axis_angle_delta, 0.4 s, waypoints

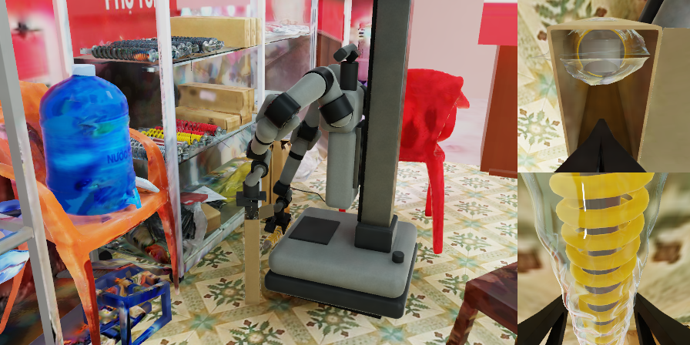R 321 -263 37, 7 -26 -96, 100 -5 8, 53. L 244 238 330, 0 0 -100, -92 -38 0, 0. Camera -362 1679 1071, 35 -87 -34, -93 -37 0

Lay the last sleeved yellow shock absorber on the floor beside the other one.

right position: 0.0 0.0 0.0; gripper: 5.3
left position: 0.0 -0.1 0.0; rotation: -0.35 0.94 0.04 0.2; gripper: 2.0
